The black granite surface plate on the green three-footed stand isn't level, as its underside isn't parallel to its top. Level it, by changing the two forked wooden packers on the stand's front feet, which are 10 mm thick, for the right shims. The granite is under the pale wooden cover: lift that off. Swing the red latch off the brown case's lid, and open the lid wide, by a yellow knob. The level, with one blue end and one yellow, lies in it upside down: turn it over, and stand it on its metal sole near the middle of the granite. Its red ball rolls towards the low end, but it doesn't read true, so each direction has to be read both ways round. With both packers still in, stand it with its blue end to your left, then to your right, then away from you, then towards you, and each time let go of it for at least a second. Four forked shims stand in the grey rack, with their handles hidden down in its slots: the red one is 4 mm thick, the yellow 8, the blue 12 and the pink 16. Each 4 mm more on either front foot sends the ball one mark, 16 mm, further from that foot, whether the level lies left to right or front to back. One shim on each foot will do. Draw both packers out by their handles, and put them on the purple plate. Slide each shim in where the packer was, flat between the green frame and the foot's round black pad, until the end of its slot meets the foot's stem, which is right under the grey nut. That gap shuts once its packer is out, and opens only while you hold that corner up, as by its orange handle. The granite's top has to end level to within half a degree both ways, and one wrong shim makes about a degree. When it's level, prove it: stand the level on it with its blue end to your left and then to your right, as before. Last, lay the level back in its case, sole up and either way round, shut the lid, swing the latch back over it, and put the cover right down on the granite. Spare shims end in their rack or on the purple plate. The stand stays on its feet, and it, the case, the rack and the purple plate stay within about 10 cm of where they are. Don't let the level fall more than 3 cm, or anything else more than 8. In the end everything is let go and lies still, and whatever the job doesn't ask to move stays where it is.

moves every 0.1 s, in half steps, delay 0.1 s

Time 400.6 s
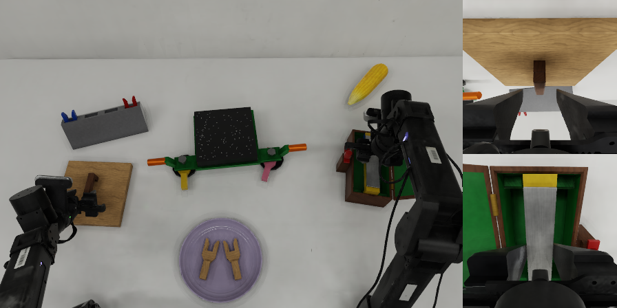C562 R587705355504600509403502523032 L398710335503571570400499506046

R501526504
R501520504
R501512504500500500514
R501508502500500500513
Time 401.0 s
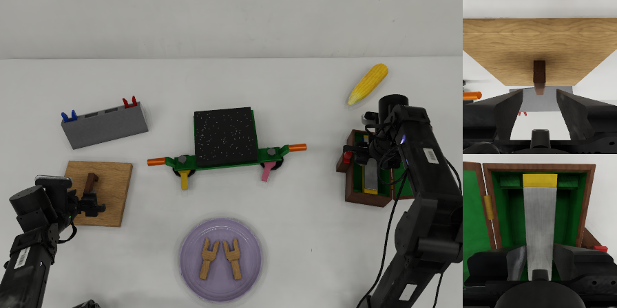C562 R587709355504599509403502523033 L398710335503571570400499506046

R501506502500500500510
R500508500
R500494500
R500478500
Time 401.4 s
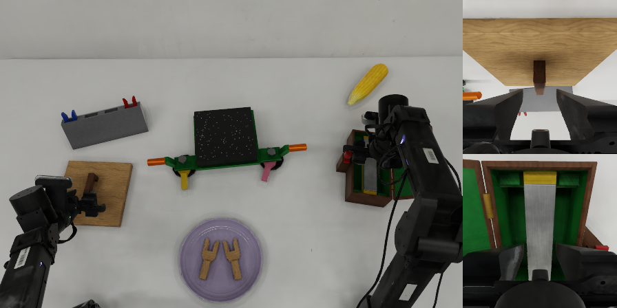C562 R587709355504599510403502523043 L398710335503571570400499506046

R505448493503496500495
R507428486504490499495
R516414479517478499500
R524416472524468498500
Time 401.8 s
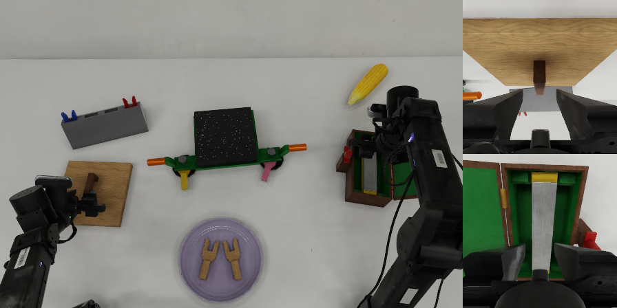C562 R588697354505599515402502520039 L398710335503571570400499506046

R533422468532458497500
R534428469536454496500
R540444464537450495500
R547460459540448495500
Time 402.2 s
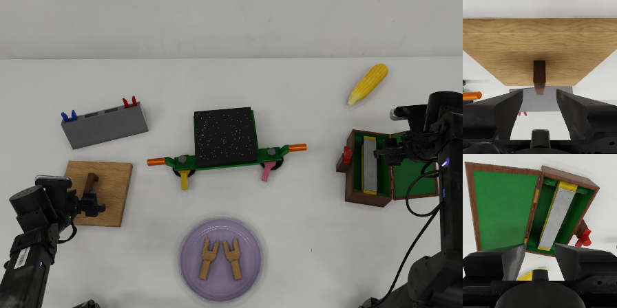C562 R596680346500592539400503493039 L398710335503571570400499506046

R556480451540448495500
R558492447542446494500
R559496443543446493500
R558496444545446494500
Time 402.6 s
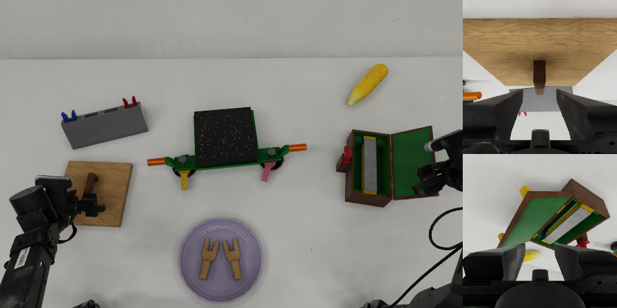C562 R607677335490582556405509470039 L398710335503571570400499506046

R555496444545446494500
R547500443541446497500
R539512450540448498500
R531520456540452498500
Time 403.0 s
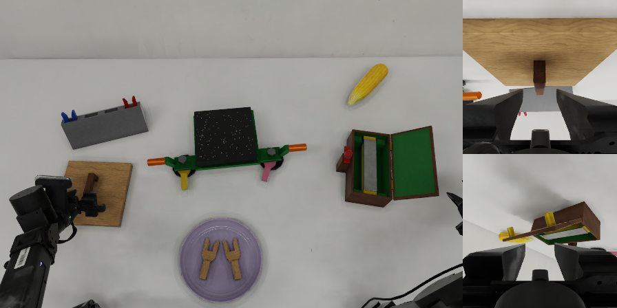C562 R620678322474567569418522447039 L398710335503571570400499506046

R511534475534458500500
R495542494529462504500
R477538516519470508500
R467532530510478510500
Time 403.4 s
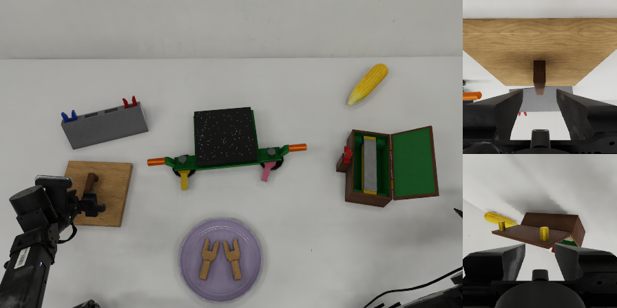C562 R624686318456554571434533433039 L398710335503571570400499506046

R467518530505486509500
R476514525502492512500
R486506511500498510500
R491502505501502507500
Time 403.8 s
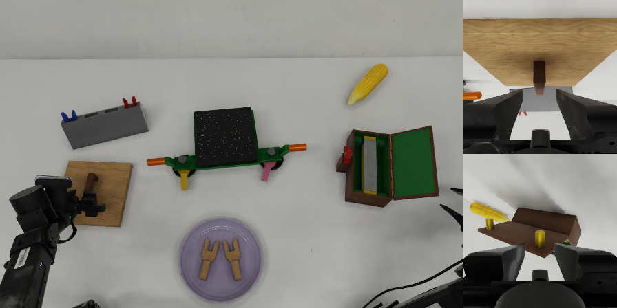C562 R619690323447551568440534428039 L398710335503571570400499506046

R496498501501502507500
R496496501501502507500
R496496501499502508500
R493498501499502508500
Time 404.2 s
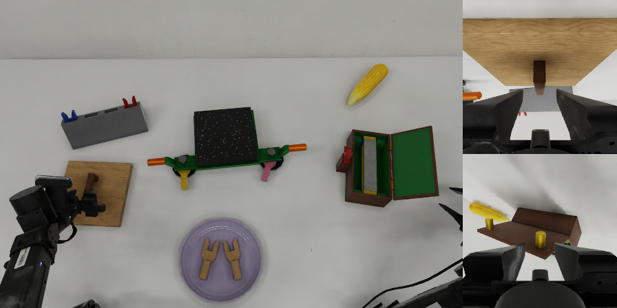C562 R619690323447551568440534428039 L398710335503571570400499506046

R494500499501502507500
hold
hold
hold
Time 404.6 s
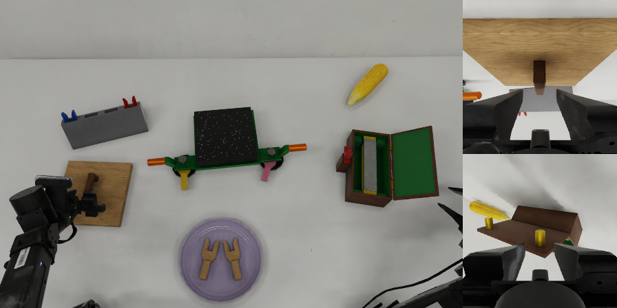C562 R619690323446549569438533428039 L398710335503571570400499506046

hold
R495506507500500500495
R489510515500500500495
R482518525
R477520535
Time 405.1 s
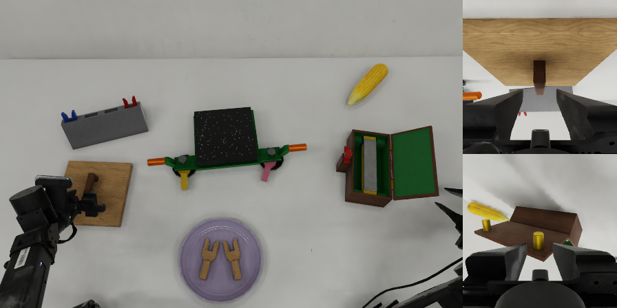C562 R617692324446549568438531428035 L398710335503571570400499506046

R483518532
R487514529
R494506518
R499502511
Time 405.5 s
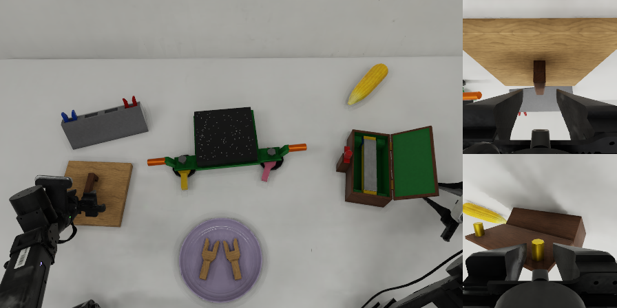C562 R613695329446549568438531428034 L398710335503571570400499506046

R501498504502500499495
R501498504502500499495
R500498503502500499495
R500498503500500497495
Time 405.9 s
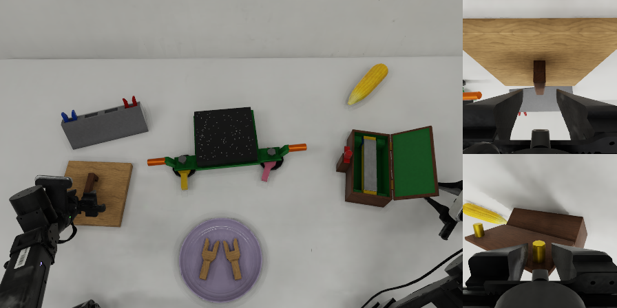C562 R613696330446549568438531428030 L398710335503571570400499506046

R501498502500500497495
R501498502502500499495
R500500500502500499495
R500500500502500499495
